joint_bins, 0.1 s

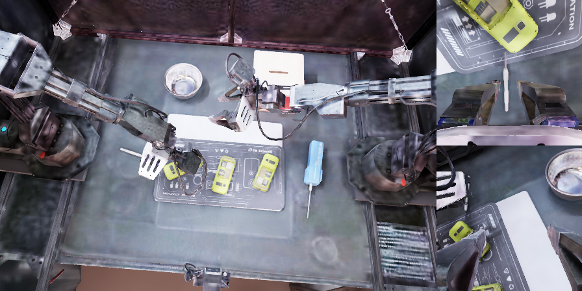R joints -10 -1 31 -16 2 31, 85 22 168, 15 81 -56, 93 -31 -20, 64. L joints -5 8 31 2 66 7, -22 199 47, 7 25 -97, -96 27 0, 22. Camera -293 4 865, 37 1 -93, 7 -100 2

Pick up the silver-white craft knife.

128 128 128 128 128 128 255 129 130 129 128 125 128 87
